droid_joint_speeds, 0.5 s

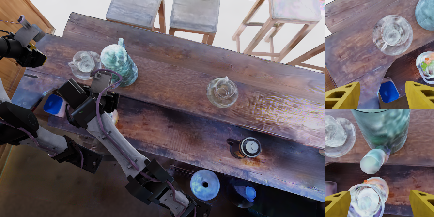R joints 67 120 114 -59 24 52, 252 194 326, 52 19 -83, 21 -97 -10, 65. L joints 48 100 101 -80 22 62, 283 460 375, 40 -13 -91, -29 -96 0, 51. Camera 117 -99 1121, 21 9 -97, 40 -91 0

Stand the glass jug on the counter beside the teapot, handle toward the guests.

[-0.17, -0.59, -1.22, 1.27, -0.67, -0.70, 0.23, 0.00, 0.00, 0.00, 0.00, 0.00, 0.00, 0.46]
